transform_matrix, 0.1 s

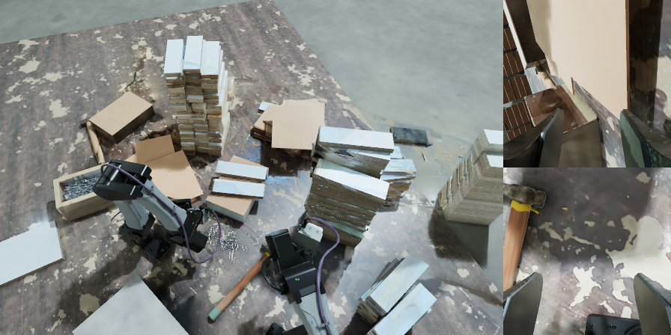R 153 -193 201, 63 8 -77, 14 -99 1, 70. L 137 306 64, 66 59 -46, -30 -34 -89, 43. Camera -178 -267 1103, 48 33 -81, 58 -82 1
right matrix: 0.766 0.142 0.628 0.153 0.116 -0.990 0.082 -0.193 0.633 0.010 -0.774 0.201; gripper: 0.070
left matrix: 0.685 -0.305 0.662 0.137 -0.727 -0.345 0.594 0.306 0.047 -0.888 -0.458 0.064; gripper: 0.043

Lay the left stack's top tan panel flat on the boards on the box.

right matrix: 0.765 0.142 0.628 0.153 0.115 -0.990 0.083 -0.193 0.633 0.009 -0.774 0.201
left matrix: 0.656 -0.348 0.669 0.129 -0.752 -0.232 0.617 0.317 -0.059 -0.909 -0.413 0.073; gripper: 0.046
